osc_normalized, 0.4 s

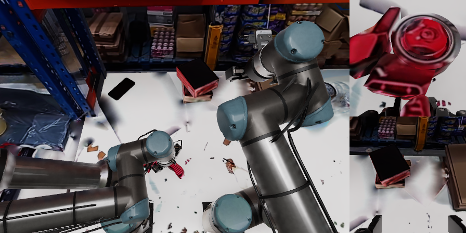R 375 -238 428, 50 0 -86, 2 -100 1, 87. L 219 24 101, 20 -5 -98, 66 -74 17, 39. Camera -103 -7 950, 54 0 -84, -2 -100 -1

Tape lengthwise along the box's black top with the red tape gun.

[0.000, 0.000, 0.000, 0.000, 0.000, 0.000, -0.99, -0.002, 0.002, 0.000, 0.004, -0.001, -0.001, 1.00]
